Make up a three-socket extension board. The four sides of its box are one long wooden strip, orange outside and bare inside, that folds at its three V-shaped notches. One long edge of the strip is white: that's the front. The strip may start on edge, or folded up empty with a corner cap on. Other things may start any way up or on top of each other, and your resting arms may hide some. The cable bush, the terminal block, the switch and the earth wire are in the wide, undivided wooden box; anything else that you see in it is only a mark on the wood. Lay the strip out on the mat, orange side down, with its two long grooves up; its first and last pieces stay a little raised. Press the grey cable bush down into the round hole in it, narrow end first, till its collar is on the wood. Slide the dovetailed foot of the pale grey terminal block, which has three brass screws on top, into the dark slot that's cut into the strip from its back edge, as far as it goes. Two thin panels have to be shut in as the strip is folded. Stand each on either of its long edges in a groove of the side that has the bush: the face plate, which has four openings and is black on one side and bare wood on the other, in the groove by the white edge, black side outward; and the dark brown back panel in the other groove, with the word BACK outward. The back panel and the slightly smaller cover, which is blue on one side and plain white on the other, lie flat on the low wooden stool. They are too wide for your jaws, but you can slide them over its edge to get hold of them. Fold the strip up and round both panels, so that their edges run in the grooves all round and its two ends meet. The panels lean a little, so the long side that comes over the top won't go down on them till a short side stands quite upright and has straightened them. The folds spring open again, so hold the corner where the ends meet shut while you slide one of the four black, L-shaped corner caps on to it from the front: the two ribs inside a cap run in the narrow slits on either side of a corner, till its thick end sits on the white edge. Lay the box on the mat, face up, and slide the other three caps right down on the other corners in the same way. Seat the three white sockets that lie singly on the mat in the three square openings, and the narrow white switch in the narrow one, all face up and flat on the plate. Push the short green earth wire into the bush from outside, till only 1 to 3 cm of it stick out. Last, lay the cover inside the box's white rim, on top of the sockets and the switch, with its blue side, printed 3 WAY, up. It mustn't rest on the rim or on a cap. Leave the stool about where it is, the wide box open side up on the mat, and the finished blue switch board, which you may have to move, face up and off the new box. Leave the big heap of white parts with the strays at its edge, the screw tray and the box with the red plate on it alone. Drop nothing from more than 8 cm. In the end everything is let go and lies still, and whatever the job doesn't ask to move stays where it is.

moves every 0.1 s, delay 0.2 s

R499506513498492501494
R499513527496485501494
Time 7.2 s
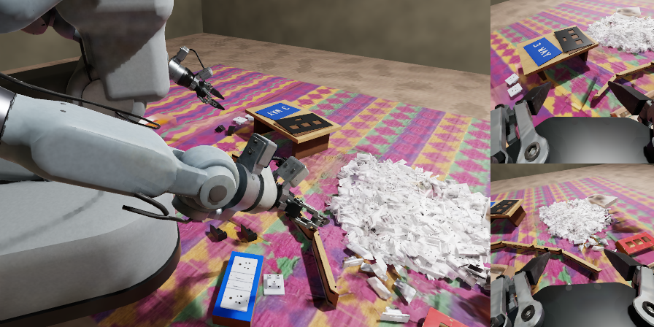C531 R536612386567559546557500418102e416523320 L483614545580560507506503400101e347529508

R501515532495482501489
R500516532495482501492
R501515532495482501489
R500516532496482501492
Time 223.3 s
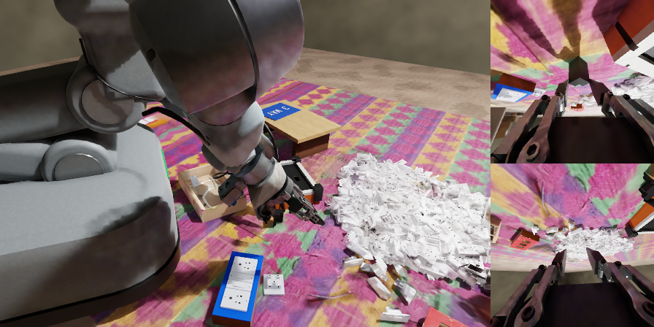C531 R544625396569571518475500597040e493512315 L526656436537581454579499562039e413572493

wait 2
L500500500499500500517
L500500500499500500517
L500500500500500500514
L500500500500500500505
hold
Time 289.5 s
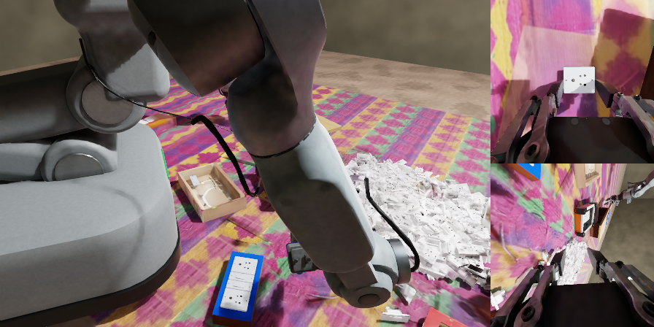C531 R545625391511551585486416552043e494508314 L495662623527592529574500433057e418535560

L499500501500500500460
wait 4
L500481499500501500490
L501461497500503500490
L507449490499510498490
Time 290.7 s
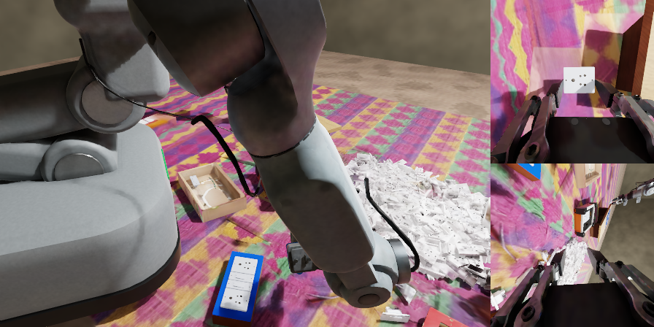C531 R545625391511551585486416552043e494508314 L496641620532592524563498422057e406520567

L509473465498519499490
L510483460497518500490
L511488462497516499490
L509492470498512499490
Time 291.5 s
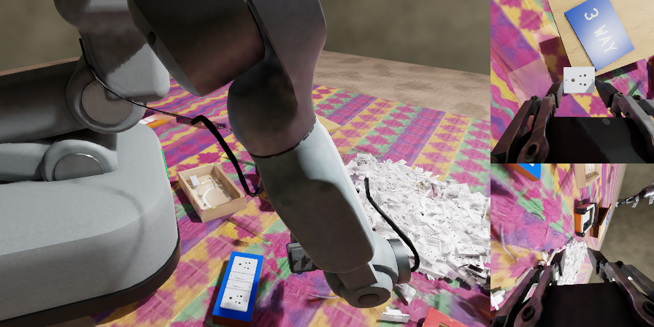C531 R545625391511551585486416552043e494508314 L502625595541591501521492402057e400505570

L511500464498513499490
L511500463498513499490
L512499464498512498490
L512499463497513498490
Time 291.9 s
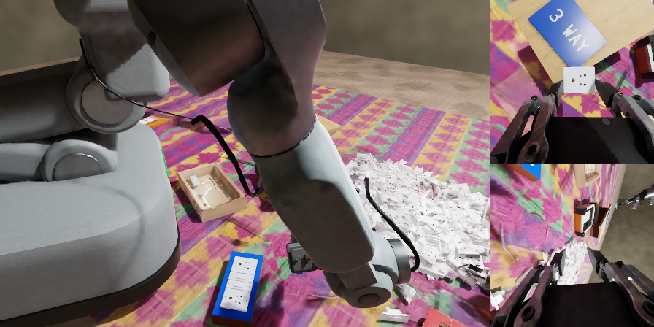C531 R545625391511551585486416552043e494508314 L506625582541591492502490401057e402506570

L510500464497513499490e510502501
L511499465498512499490e511502502
L511499464499513499490
L512499463498513498490
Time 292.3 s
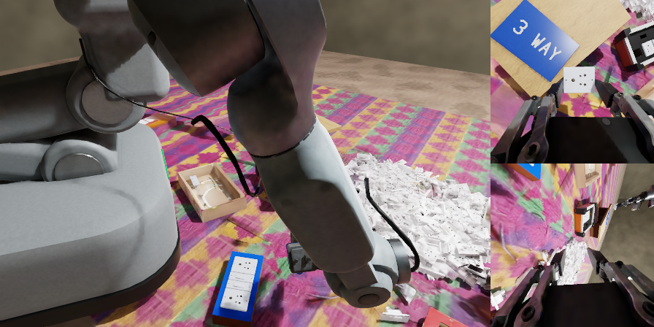C531 R545625391511551585486416552043e494508314 L510625568539590482484487402057e404508571

L511499464498513498490
L511500464498513499490
L511499464498512499490
L511499465498512499490
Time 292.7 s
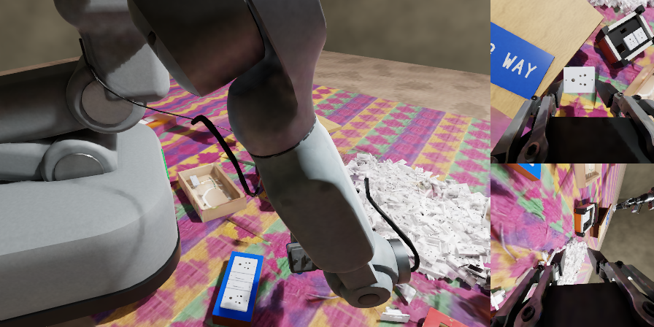C531 R545625391511551585486416552043e494508314 L514625554537589473466486407057e408511570

L510499464498513499490
L511499465498513499490
L510499466498513499490
L511499465498513498490
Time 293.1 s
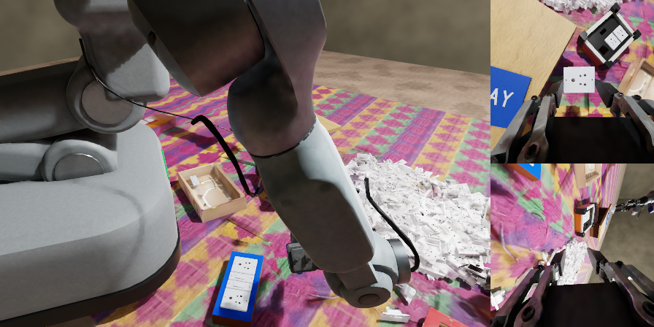C531 R545625391511551585486416552043e494508314 L518625538531588463447484417057e415515569

L510499467498512498490
L510500466498512499490
L511500466498513499490
L510500467498512499490
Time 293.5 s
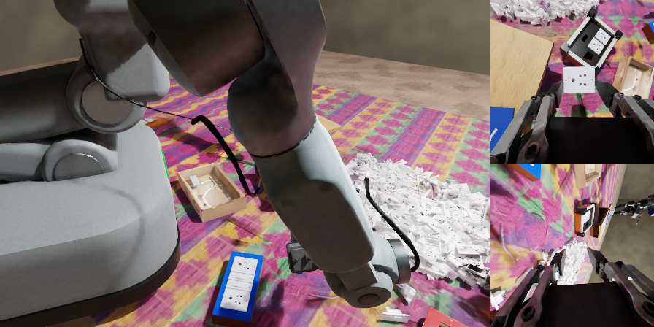C531 R545625391511551585486416552043e494508314 L521625524525586456433483428057e423519568

L510503469499513499490
L510506467499514499490
L509506471498512499490
L507512476498512499490
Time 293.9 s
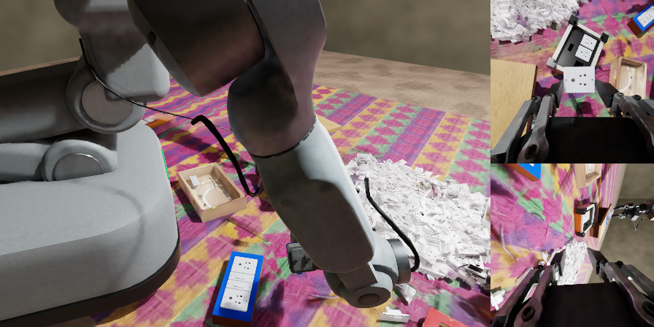C531 R545625391511551585486416552043e494508314 L525626512518585451421483441057e431523566

L507519476499514499490
L506516480499511500490
L504520487499510500490
L504525493499510499490
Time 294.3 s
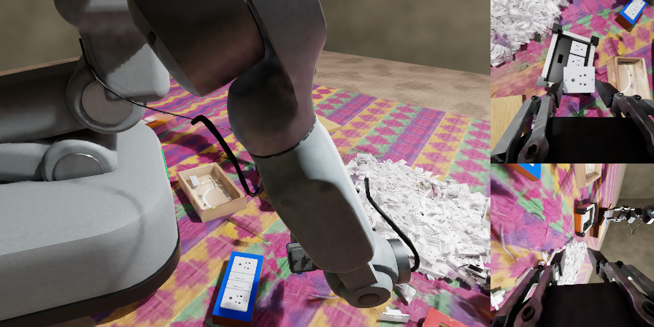C531 R545625391511551585486416552043e494508314 L528631500509584446411482458057e442528561

L502525492499509500490
L502520495500507500490
L502512498500504500490
L501510499
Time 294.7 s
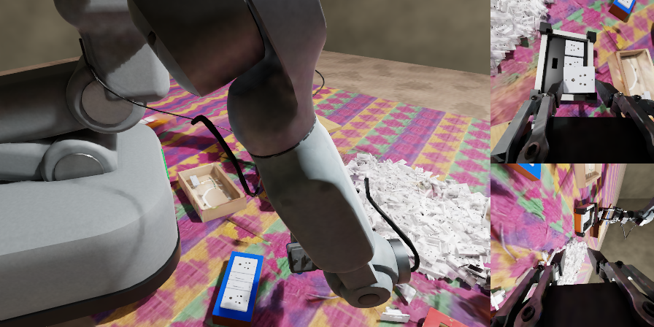C531 R545625391511551585486416552043e494508314 L529641495502583444405483472057e450532555

L501511500500502500490
L500510498
L499509498
L499508499500501500490
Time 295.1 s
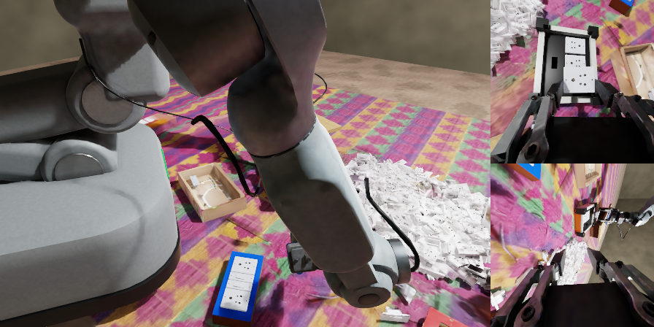C531 R545625391511551585486416552043e494508314 L530644495500582443405483475057e454534552

L500508498500502500490
L500508498
L500507498500501500490
L499504499
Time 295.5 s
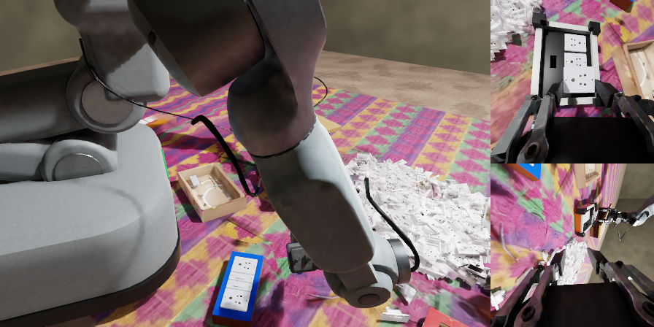C531 R545625391511551585486416552043e494508314 L530647494499582443404483476057e455535550

L499502499
hold
hold
hold
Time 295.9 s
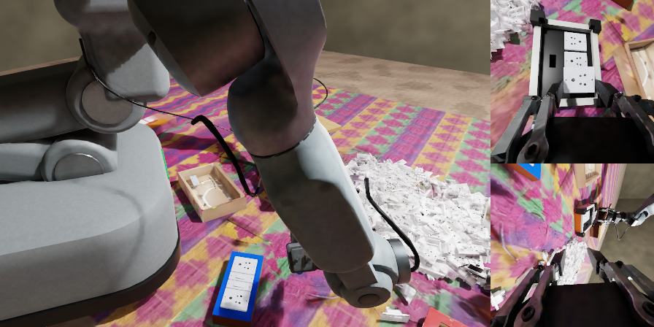C531 R545625391511551585486416552043e494508314 L529649494499583444404483477057e456536549

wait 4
L500503500
L499506501
L498508502500501500490
L498508503
L499505502
L499503501
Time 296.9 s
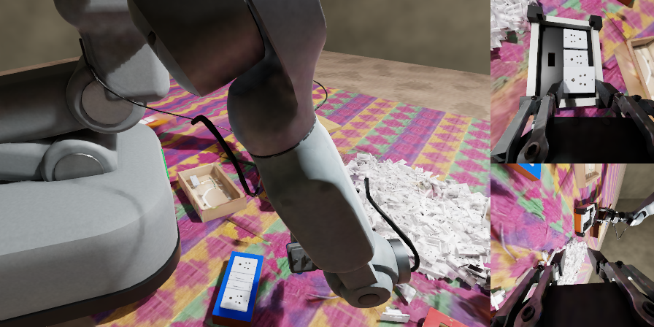C531 R545625391511551585486416552043e494508314 L529651494499582443404483478057e456537548

L499501501
L499500502
L499500503
L499500504
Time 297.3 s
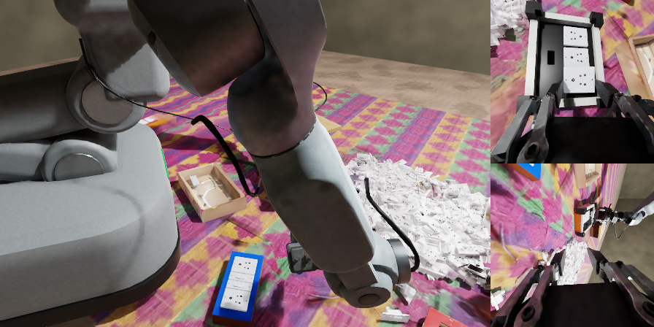C531 R545625391511551585486416552043e494508314 L529652495499582443404483478057e457537548

L500500503
L501500502
L502499501
L503499500
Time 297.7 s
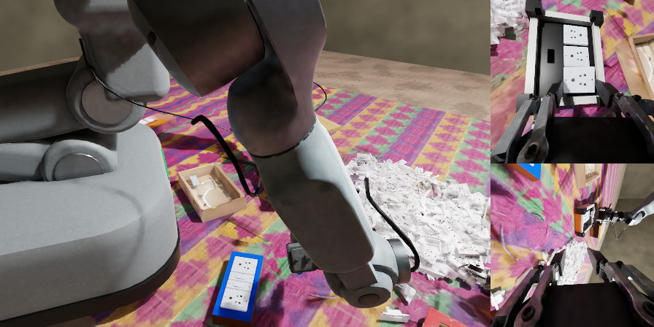C531 R545625391511551585486416552043e494508314 L529652496499582443404483478057e457537548

L503501500502500498490
L501502500503500498490
L499503499503500498490
L499503499504500498490
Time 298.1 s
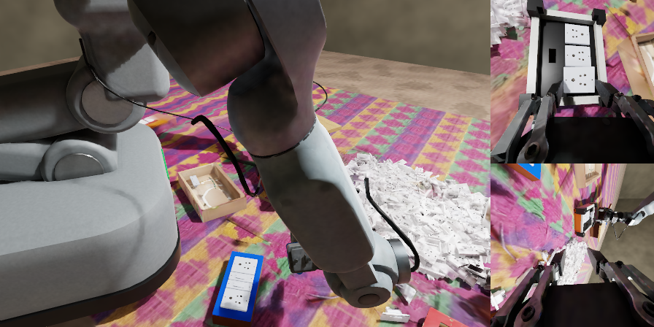C531 R545625391511551585486416552043e494508314 L530653496500583445404485477057e456537548

L499504499507500496490
L499504498509500494490
L498504497510500494490
L498504496511500494490
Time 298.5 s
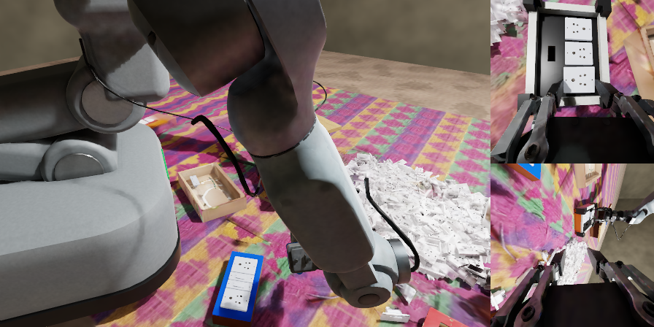C531 R545625391511551585486416552043e494508314 L530655496505588454403493476057e454537550

L498503497506501496490
L498502497
L499502500
L499502500
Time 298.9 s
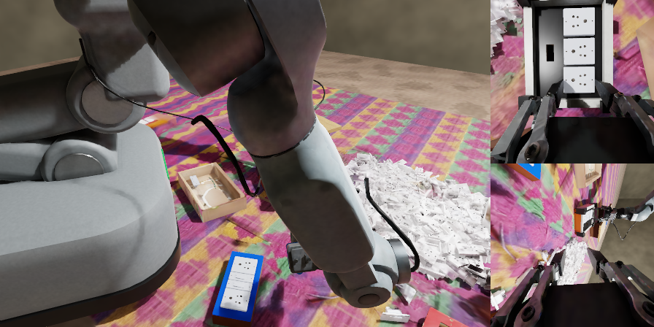C531 R545625391511551585486416552043e494508314 L529656495510592462403501476057e451536551

L499502500
L499502500
L499502500
L499502500
L499501500
L499501500
L499502500
L499502500
L499501500
L499501500
L499502500
L499502500500500500514
L499501500500500500509
L498502500500500501507
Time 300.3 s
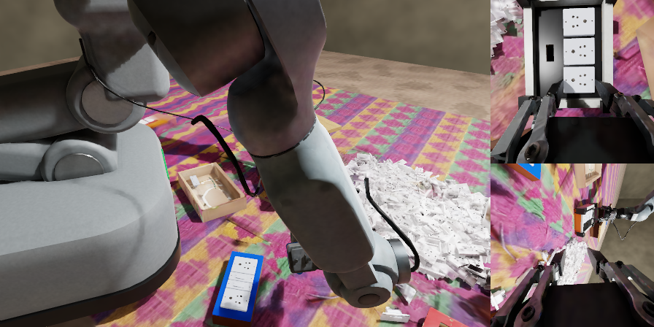C531 R545625391511551585486416552043e494508314 L529656495510592462403501476058e451536551

L498501500
L498501500
L498501500
hold
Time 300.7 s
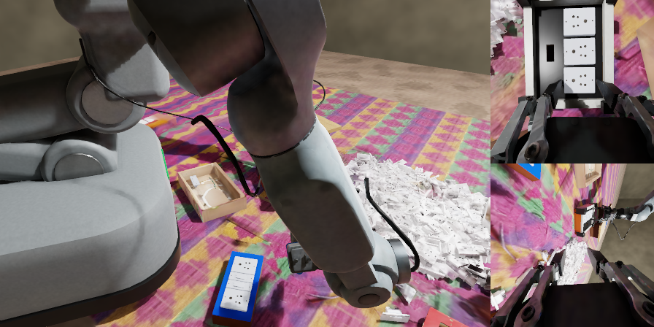C531 R545625391511551585486416552043e494508314 L530656495510592462403501476065e451536551

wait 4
L499495503
L498489505
L497472508500499499500
L497457508499499498500
L486456502497499496500
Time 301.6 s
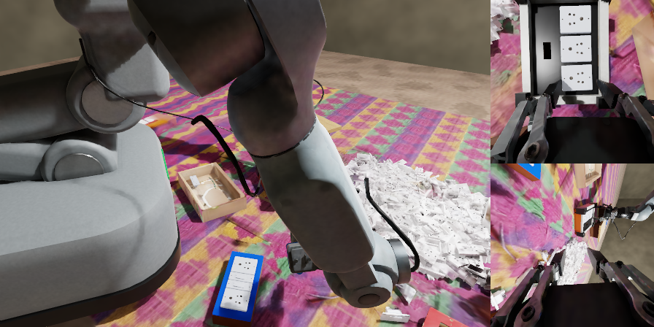C531 R545625391511551585486416552043e494508314 L526653497508592463403499476065e448534555

L473461495495498496500
L464477492495499498493
L468487491496499497493
L470490492496499497495e465494508
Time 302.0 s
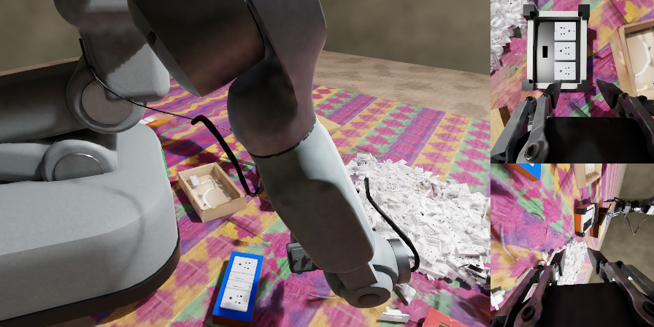C531 R545625391511551585486416552043e494508314 L517641499511591460404500473065e437527562

L468492494497499498495e466494506
L470494494497499497500
L469495494497499497500
L469495495497499498494
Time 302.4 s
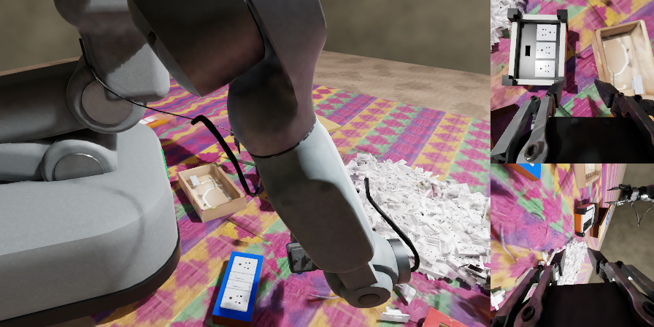C531 R545625391511551585486416552043e494508314 L502639497514589456404500471057e424523566

L468495495497499498495
L468496495497499498500
L467497495497498498495
L468497494497498498500
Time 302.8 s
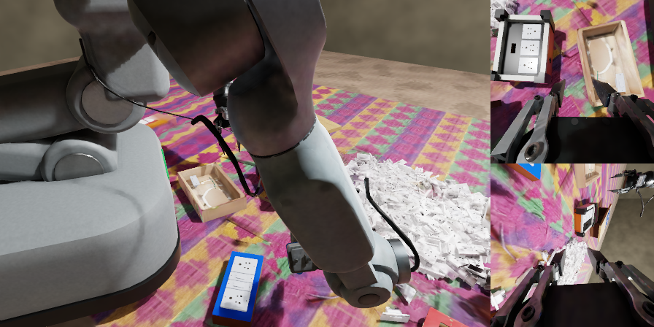C531 R545625391511551585486416552043e494508314 L487639497516587454405501469052e413518568

L467497495497499498500
L468498495496499498495
L467501496497499498500
L467503497497499498500
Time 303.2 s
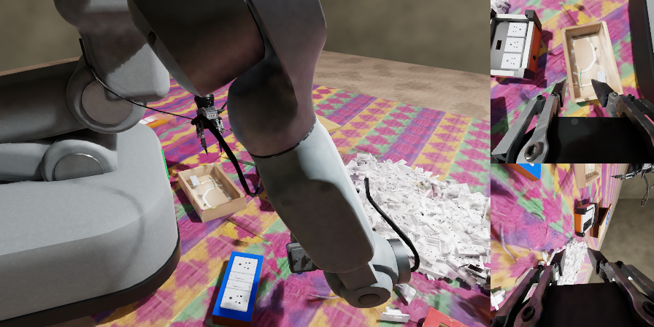C531 R545625391511551585486416552043e494508314 L471639495519584450406502467047e404511570

L473510496497498499500
L481516498498498499500
L488516499e494509496
L491514500499499498500e494509496
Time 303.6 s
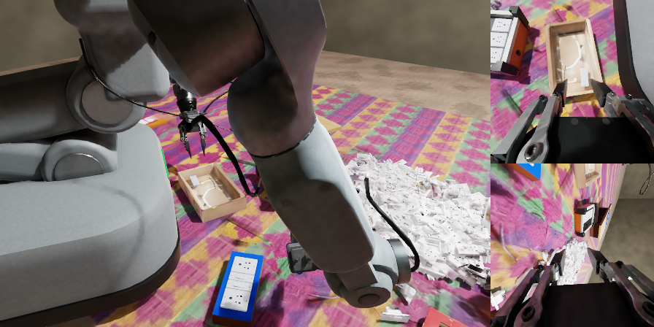C531 R545625391511551585486416552043e494508314 L458643493521582447406501465044e400509569

L499507501
L503507500
L507507497
L506506496
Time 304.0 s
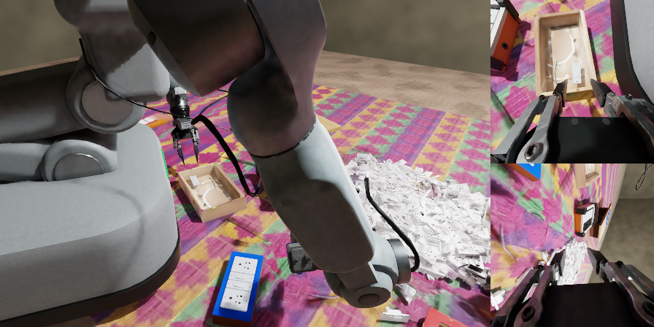C531 R545625391511551585486416552043e494508314 L454648493522582447407501464044e399512568

L506505498
L506505498
L506505498
L506505499499500499500
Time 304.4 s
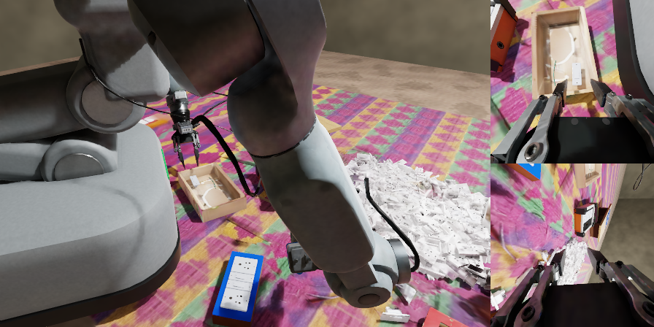C531 R545625391511551585486416552043e494508314 L455651491522582447407501464044e400515567

L506503499
L506501501
L507498500
L507498500
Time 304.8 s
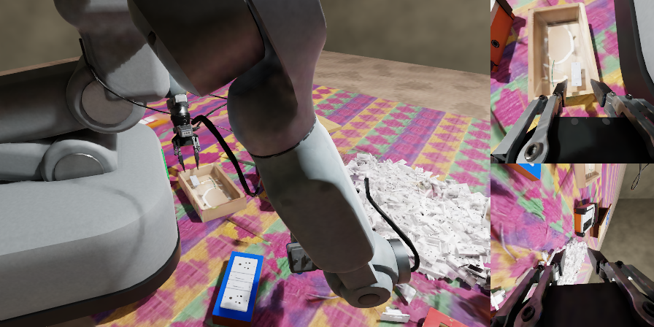C531 R545625391511551585486416552043e494508314 L454653491521581446407501464044e400517567

L507498500
L506498500
L506498501
L505498501
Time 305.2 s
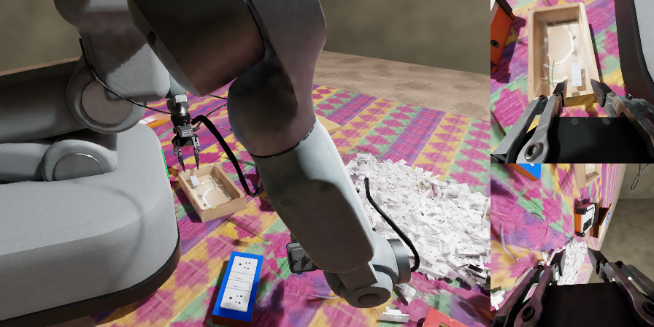C531 R545625391511551585486416552043e494508314 L455653491521581446407501464044e401517567

L503499500
hold
hold
hold
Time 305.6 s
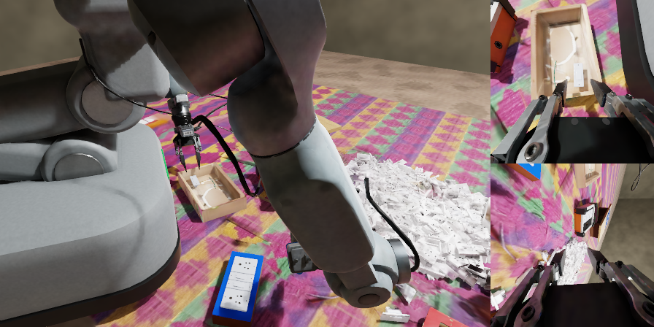C531 R545625391511551585486416552043e494508314 L456653491522581446407502464044e401518567

L501506495
L502510492
L501512493500499500500
L498510498
L497509498
L498508497
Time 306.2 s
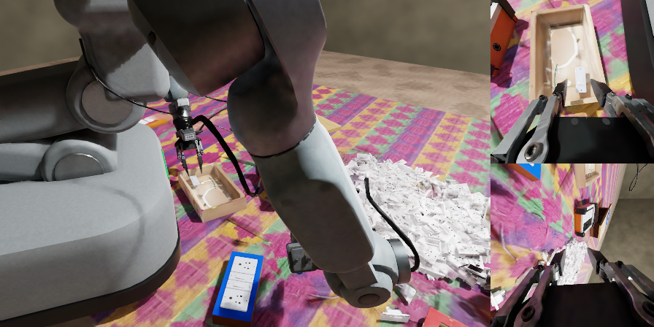C531 R545625391511551585486416552043e494508314 L458656488524580446407502463044e402521565

L498508496
L498508497
L498508498
L498508498
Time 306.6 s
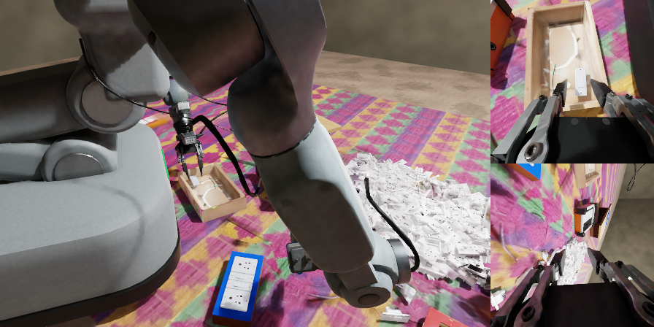C531 R545625391511551585486416552043e494508314 L458658486524580445407502463044e402523564

L497506499501500501460
L497503500501500501460
L497502501501500500469
L497502500500501500479
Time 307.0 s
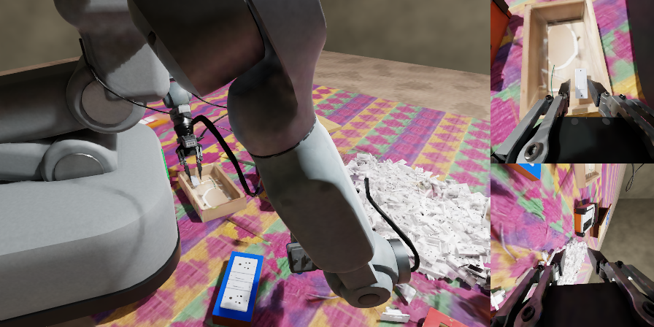C531 R545625391511551585486416552043e494508314 L459660486524581446407502463027e403525564

L496501500500501501480
L496502501500500501480
L497502501
L498501501
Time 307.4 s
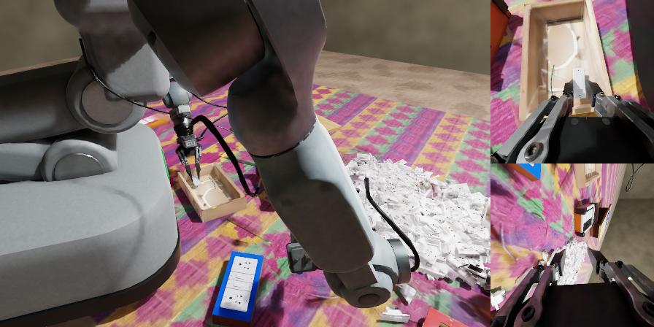C531 R545625391511551585486416552043e494508314 L458660485524581446407502463022e403523564

L498501501
L498501500
L498501500
L498501501
L498501501
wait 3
L500482500
L502463500500501499490
L519448495499501495490
L534445493498502493490
L542460493498502493490
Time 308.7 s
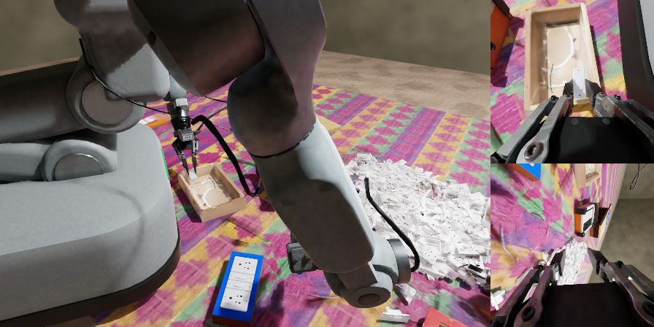C531 R545625391511551585486416552043e494508314 L456653487522582447407502463022e401519566

L545477495498501493490
L545484496498501494490
L532489499499501496490
L533492500500500495490e503511497
